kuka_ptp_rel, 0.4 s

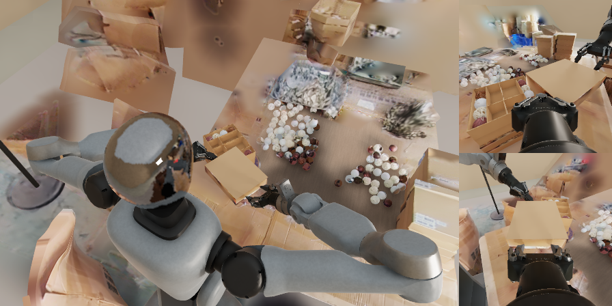R joints -121 -33 56 128 78 -3 -8, 360 -54 233, 26 73 -64, 94 -34 -1, 71. L joints 91 -15 -33 -121 -55 17 25, 424 152 232, 49 -73 -48, -83 -56 0, 0. Camera -228 -316 1273, 53 33 -78, 53 -85 0

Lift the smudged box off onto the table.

R: PTP_REL {A1 3.91, A2 4.27, A3 -4.04, A4 1.40, A5 -3.71, A6 -1.29, A7 -3.28}
R: GRIP(70.0)
L: PTP_REL {A1 5.51, A2 -1.35, A3 -3.63, A4 -4.04, A5 0.53, A6 0.90, A7 -2.84}
